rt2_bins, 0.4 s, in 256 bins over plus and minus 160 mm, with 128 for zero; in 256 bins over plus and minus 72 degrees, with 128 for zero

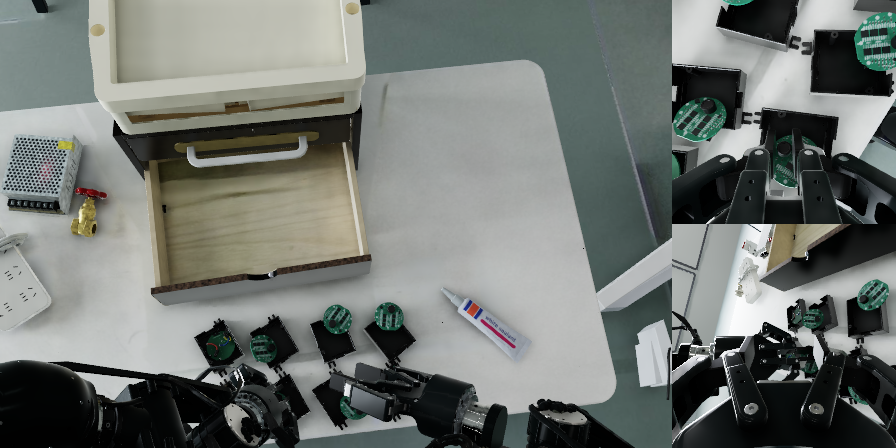R 282 -54 154, 41 81 -43, 22 -54 -81, 61. L 276 47 27, 23 -23 -95, -84 -53 -8, 17. Camera 193 -29 1048, 32 -3 -95, -10 -100 0

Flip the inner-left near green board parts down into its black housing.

0 128 128 128 153 184 107 74 128 127 129 128 128 128 245
